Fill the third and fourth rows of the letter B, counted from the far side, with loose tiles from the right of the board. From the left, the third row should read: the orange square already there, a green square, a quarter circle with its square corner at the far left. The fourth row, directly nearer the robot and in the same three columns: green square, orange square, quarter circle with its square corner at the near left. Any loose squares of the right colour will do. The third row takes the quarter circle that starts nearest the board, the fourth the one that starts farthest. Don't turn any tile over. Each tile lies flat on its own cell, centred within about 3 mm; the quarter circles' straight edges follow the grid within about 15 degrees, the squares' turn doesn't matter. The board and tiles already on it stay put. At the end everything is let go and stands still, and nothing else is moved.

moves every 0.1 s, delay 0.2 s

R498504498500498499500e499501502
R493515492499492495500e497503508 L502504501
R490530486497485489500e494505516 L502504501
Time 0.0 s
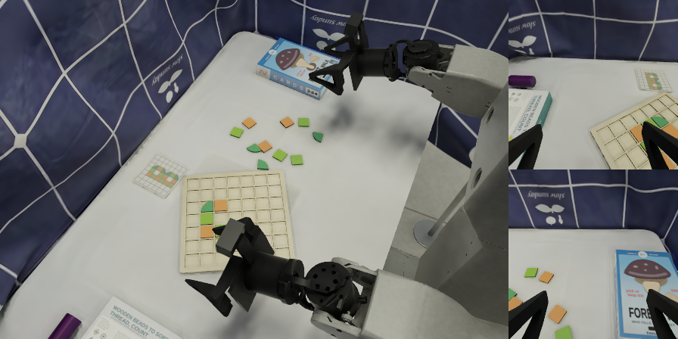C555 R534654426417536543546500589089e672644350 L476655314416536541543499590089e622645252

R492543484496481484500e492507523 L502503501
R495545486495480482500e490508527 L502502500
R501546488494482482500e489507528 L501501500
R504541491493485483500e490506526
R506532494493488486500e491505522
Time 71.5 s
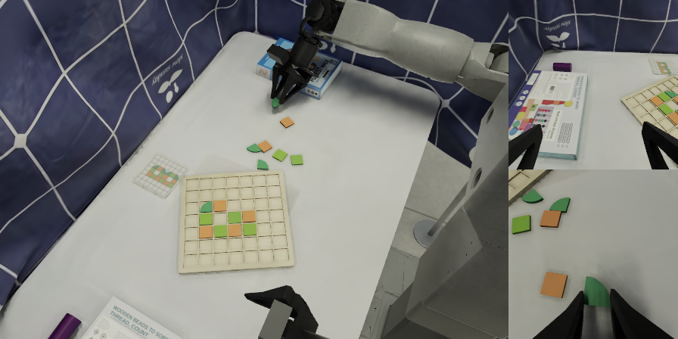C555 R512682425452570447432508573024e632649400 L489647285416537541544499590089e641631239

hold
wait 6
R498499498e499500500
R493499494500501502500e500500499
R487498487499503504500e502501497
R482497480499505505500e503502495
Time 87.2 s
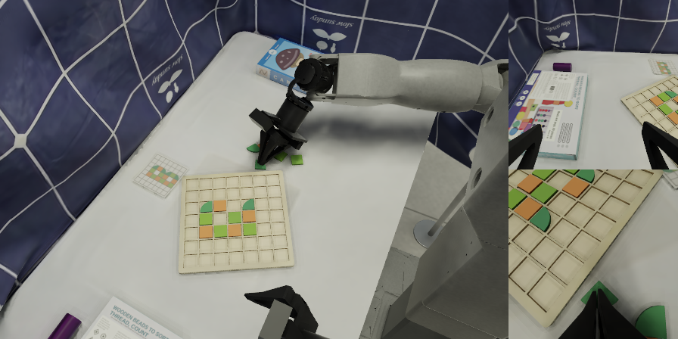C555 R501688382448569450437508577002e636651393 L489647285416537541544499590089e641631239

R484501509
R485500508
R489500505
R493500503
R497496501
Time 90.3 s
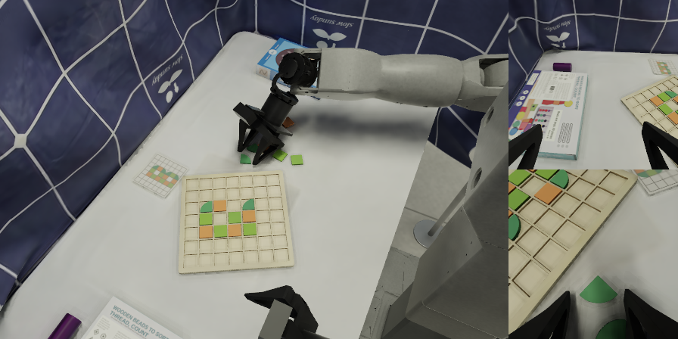C555 R494689387449570450437509577048e629650395 L489647285416537541544499590089e641631239

R497501498
R498501498
R498501498
R498501497
R499501498
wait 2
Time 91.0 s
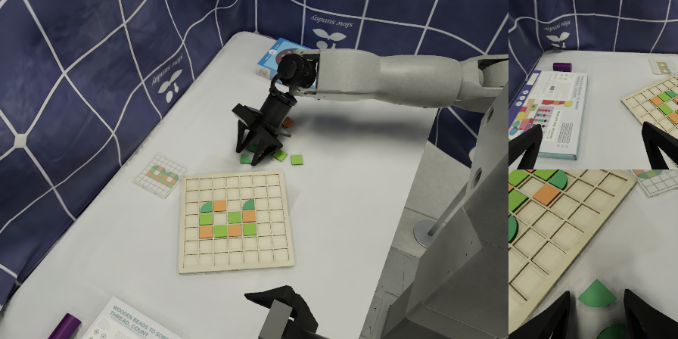C555 R493689386449570450437508577048e628651395 L489647285416537541544499590089e641631239

hold
R500500499e500500499
R499500498e499500500
R498500498e498500500
R498500498e499500500
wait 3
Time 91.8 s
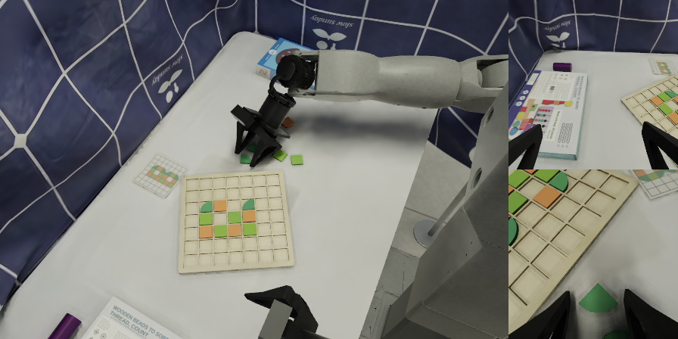C555 R493689386449570450436508577048e627651395 L489647285416537541544499590089e641631239

hold
R500500500499500500479
R500500500500500500479
R501500500500500500489
R501499500500500500494
R500499500500500500494
R500499500500500500494
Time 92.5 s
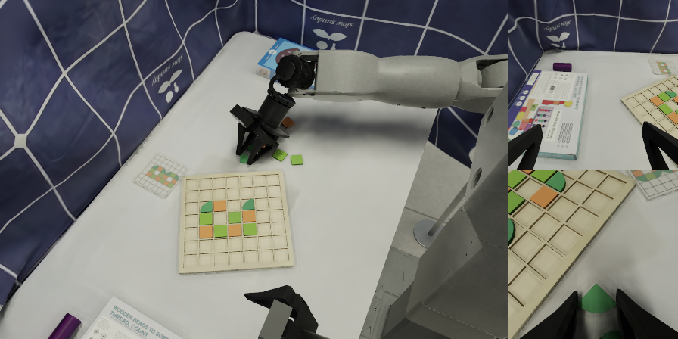C555 R492689386448570451437508577034e627651395 L489647285416537541544499590089e641631239

R500499500500500500504
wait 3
R500494497
R501488494
R502479478500497501500
R503476466500495500500
R504482459500494500500
R501488462500495501500
R500492472500496501500
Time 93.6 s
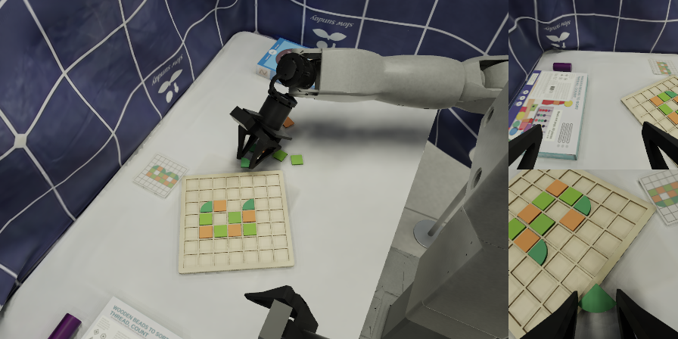C555 R493681374452570448433509573034e627651394 L489647285416537541544499590089e641631239

R497498475500496501500
R494503479500497501500
R493504480500497500500
R493503483
R494501490e494502488
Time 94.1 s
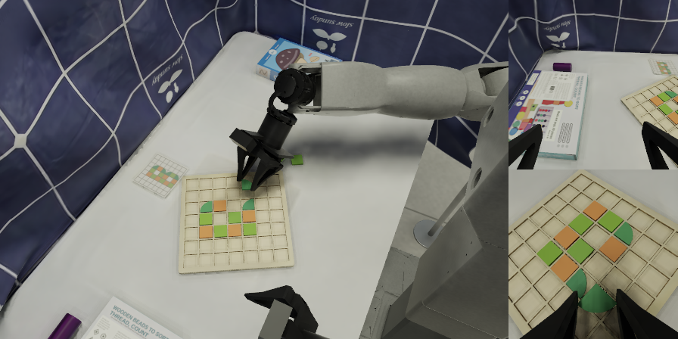C555 R493681360456570444428509569034e625652390 L489647285416537541544499590089e641631239

R494503494e495502488
R494505496
R495507497
R494506499
R494505498
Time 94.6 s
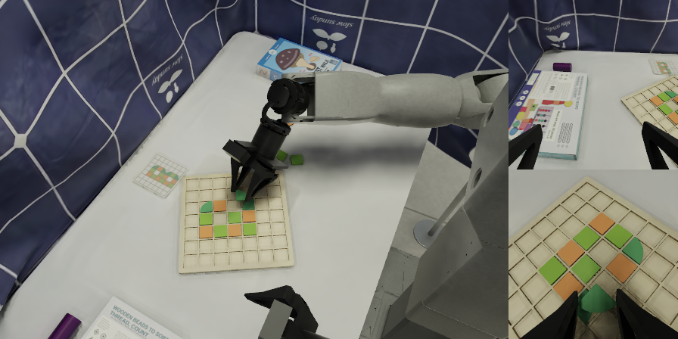C555 R490682357456570444427509568034e622652386 L489647285416537541544499590089e641631239

R494504497
R494503498
R496502499
R497501500
R498500501
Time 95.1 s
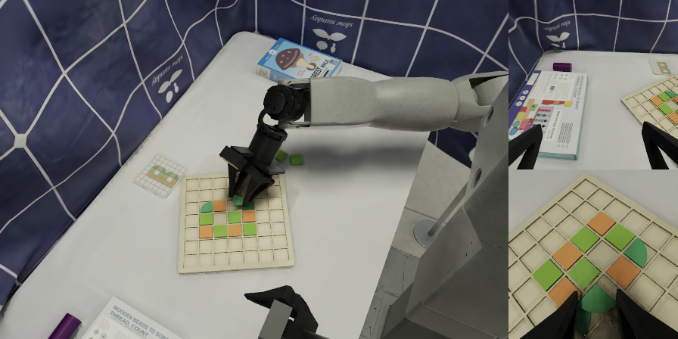C555 R489684356456570444427509568034e621652385 L489647285416537541544499590089e641631239

R498500501
R498500501
R498500501
hold
hold
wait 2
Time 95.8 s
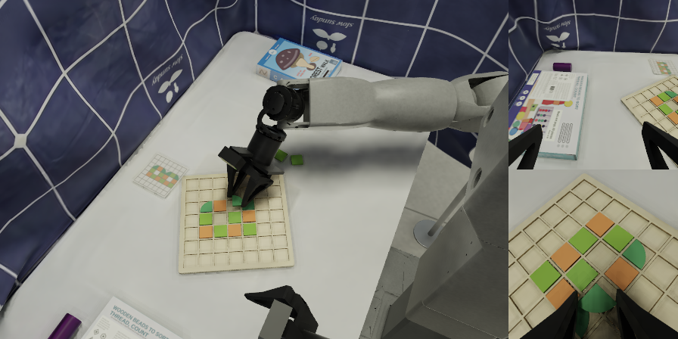C555 R488685356456570444427509568034e620652385 L489647285416537541544499590089e641631239

R498502500
R495504500
R495504500500499500490
R495503499500499500504
R496503498
R497502497
R498502496
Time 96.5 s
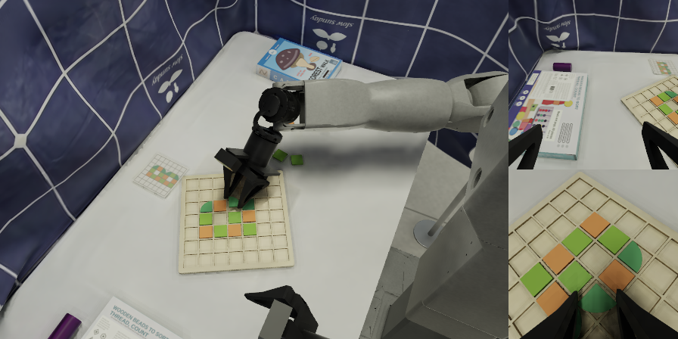C555 R486686356456570444427509568034e619652385 L489647285416537541544499590089e641631239

R499501498
hold
hold
hold
R500500501500500500514
R500500500500500500512
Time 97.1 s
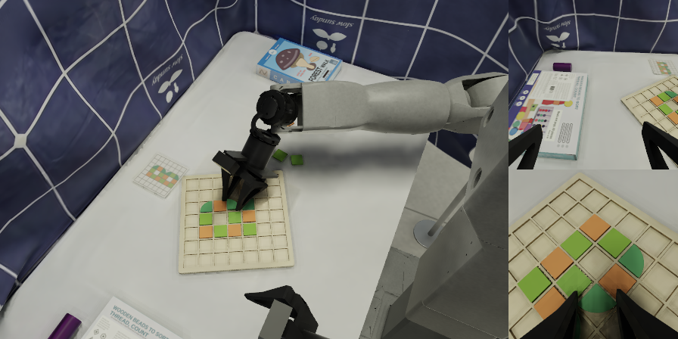C555 R486687355456570444427509568034e618652384 L489647285416537541544499590089e641631239

R500500500500500500508
hold
hold
hold
R500494500
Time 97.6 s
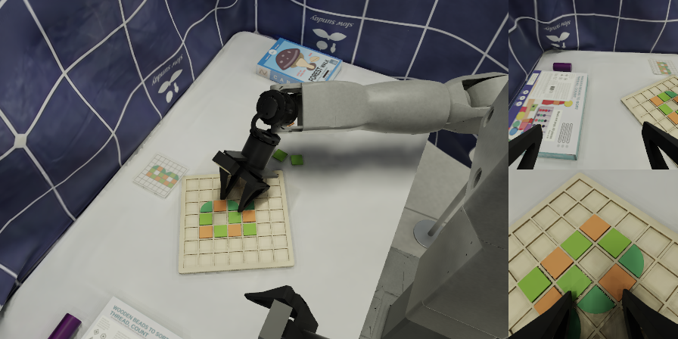C555 R486687355456570444427509568045e618652384 L489647285416537541544499590089e641631239

R500488500
R509484511498500502500
R518483521497500504500
R523488529497501504500
R520500520
R517501512497500500500
R514497508496500501500
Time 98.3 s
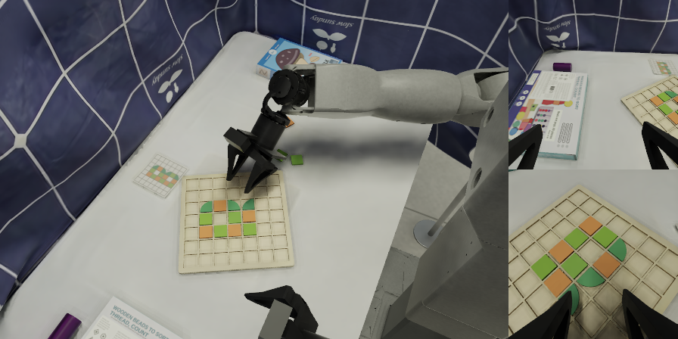C555 R490680363452566443427507568045e624652388 L489647285416537541544499590089e641631239

R512496512497500502500
R511499514
R511500510499500501500
R509499507
R508499506
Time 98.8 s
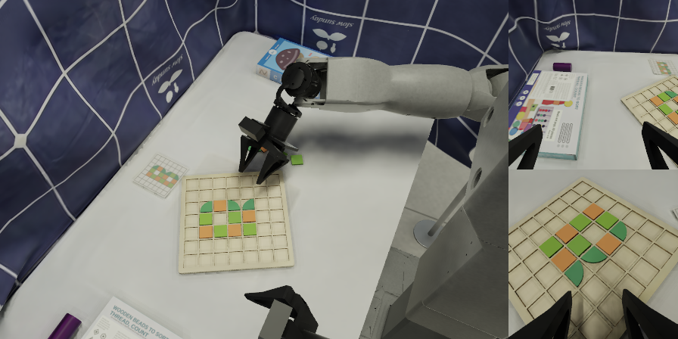C555 R496679368451563440427508568045e630652390 L489647285416537541544499590089e641631239

R507499506499500501500
R506498507
R507499506498501501500
R505500504
R503500501
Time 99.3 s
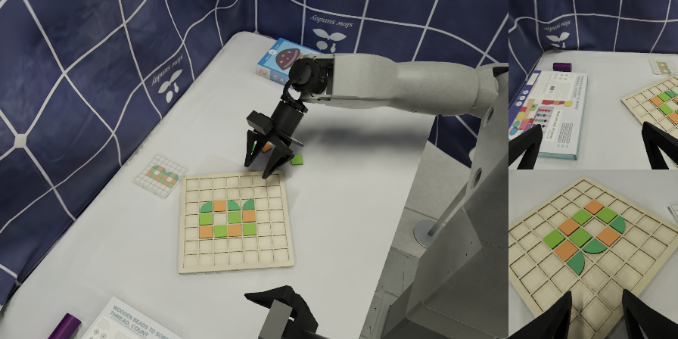C555 R499678370449561439427507568045e633652390 L489647285416537541544499590089e641631239

hold
hold
hold
hold
hold
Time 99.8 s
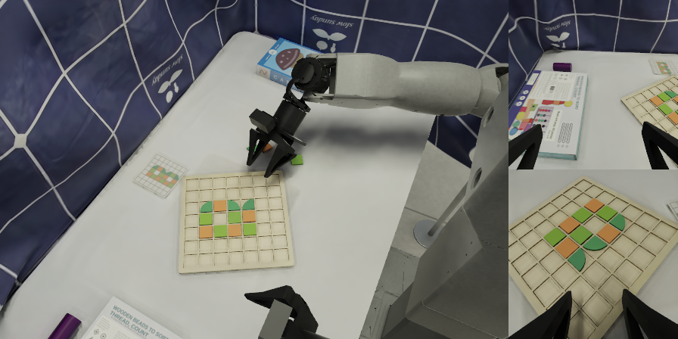C555 R499679371449560439427508568045e635652390 L489647285416537541544499590089e641631239

hold
hold
hold
hold
hold
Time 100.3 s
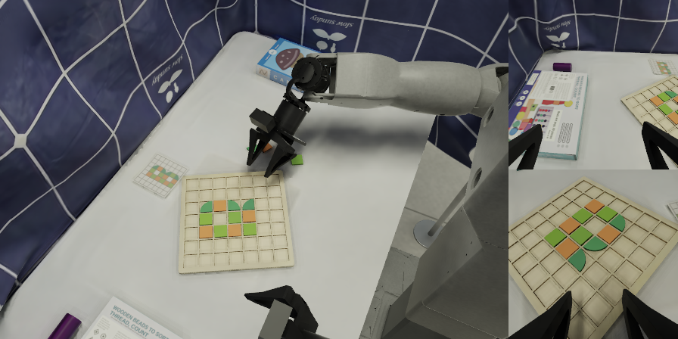C555 R499678371449560439427508568045e635652390 L489647285416537541544499590089e641631239

hold
hold
hold
hold
hold
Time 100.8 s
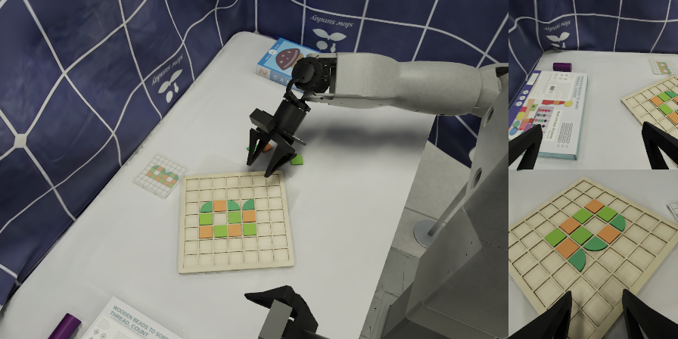C555 R500678371449560439427508568045e635652390 L489647285416537541544499590089e641631239

done
